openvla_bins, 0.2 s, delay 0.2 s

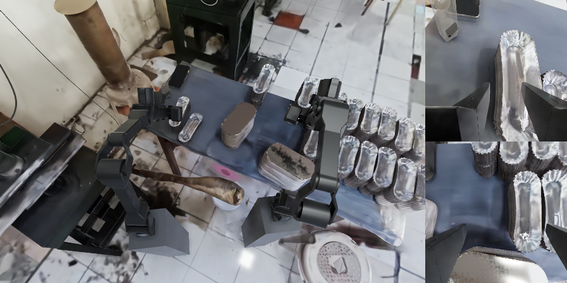R 347 -57 796, 22 7 97, 89 39 -23, 85. L -192 -140 1005, 33 -24 92, 94 14 -30, 33. Camera 915, -2 -48 -87

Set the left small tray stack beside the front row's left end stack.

128 128 128 128 128 128 255 132 127 138 128 128 128 102
